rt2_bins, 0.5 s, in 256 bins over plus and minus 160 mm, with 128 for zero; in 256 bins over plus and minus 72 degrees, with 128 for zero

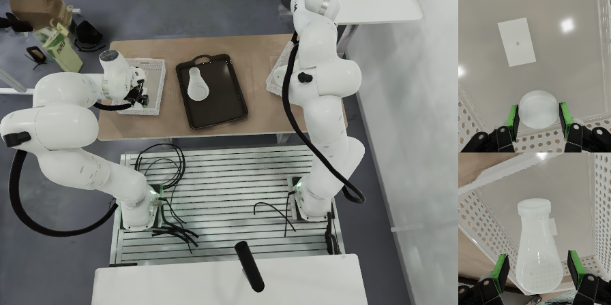R 601 -391 114, -17 17 -97, -72 -70 0, 72. L 424 405 18, 0 1 -100, -32 -95 -1, 52. Camera -279 -14 1143, 36 -1 -93, -5 -100 -1

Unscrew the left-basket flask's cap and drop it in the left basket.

0 130 127 99 128 128 128 32 128 127 129 128 128 128 31
